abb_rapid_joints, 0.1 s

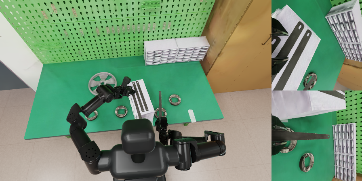R joints -23 -68 86 -139 -57 -12 -79, 332 -204 158, 86 -10 -49, -12 -99 0, 23. L joints -68 36 -73 -91 81 44 6, 579 2 240, 48 -61 -63, -74 -67 8, 46. Camera -119 5 1371, 52 -2 -85, -6 -100 -2
T_ROB_R: MoveAbsJ [-22.6,-68.1,86.0,-139.2,-57.5,-12.5,-79.4], vmax, fine, tool0;
T_ROB_R: g_MoveTo 23.1;
T_ROB_L: MoveAbsJ [-68.4,35.6,-72.7,-91.1,80.5,44.3,6.4], vmax, fine, tool0;
T_ROB_L: g_MoveTo 46.1;

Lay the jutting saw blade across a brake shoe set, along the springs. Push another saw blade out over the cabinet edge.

T_ROB_R: MoveAbsJ [-19.2,-63.8,86.2,-132.1,-55.1,-16.0,-79.4], vmax, fine, tool0;
T_ROB_R: g_MoveTo 0.0;
T_ROB_L: MoveAbsJ [-68.2,36.5,-72.2,-93.3,82.6,45.5,8.2], vmax, fine, tool0;
T_ROB_L: g_MoveTo 45.7;
